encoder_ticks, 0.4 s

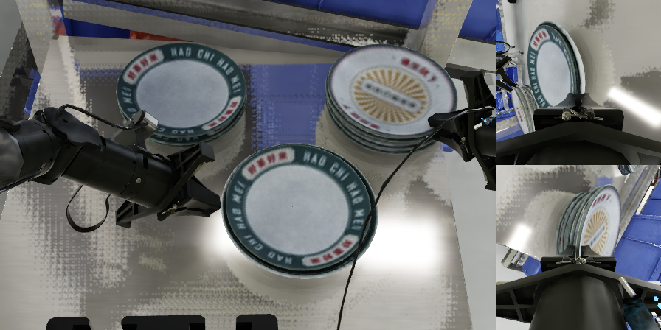R joints -25 102 -59 76 48 -26, 426 -311 75, 60 51 -61, 50 36 79, 7. L joints -24 103 -58 -69 42 17, 302 8 67, 10 -73 -67, -13 66 -74, 0. Camera -126 -13 762, 57 -4 -82, -1 -100 4
1762,3213,1380,2912,2597,1750,7,1770,3220,1391,1261,2530,2243,0

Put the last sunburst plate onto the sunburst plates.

1762,3213,1392,2940,2579,1714,0,1776,3216,1394,1237,2536,2269,0
